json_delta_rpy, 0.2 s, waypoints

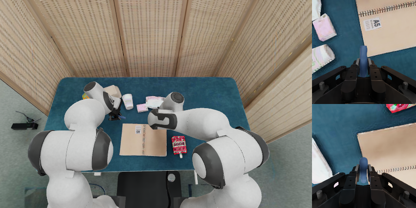R 503 -44 94, 5 25 -97, -98 19 0, 17. L 525 210 92, -6 -29 -95, -98 21 -1, 16. Camera 56 -16 1121, 48 -1 -88, 1 -100 2

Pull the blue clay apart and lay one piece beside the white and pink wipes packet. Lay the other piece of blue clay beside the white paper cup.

{"right": {"position": {"x": 39.0, "y": -22.2, "z": -25.7}, "rotation": {"roll": -0.1, "pitch": 0.1, "yaw": 0.3}, "grip": 0.00}, "left": {"position": {"x": 30.8, "y": -10.7, "z": -25.8}, "rotation": {"roll": 1.0, "pitch": 0.0, "yaw": 0.5}, "grip": 0.00}}
